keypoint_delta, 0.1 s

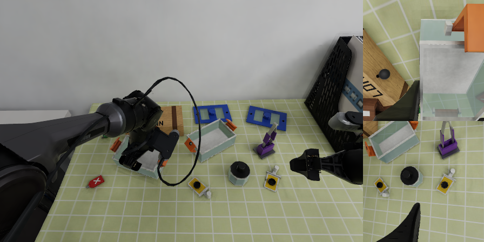R 273 389 218, -22 85 47, 97 23 4, 99. L -134 494 329, -23 96 18, -36 9 -93, 86. Camera 567, -2 74 67, 100 3 0

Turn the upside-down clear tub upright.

R511509494513510509527485514 L496510505485488496474506475
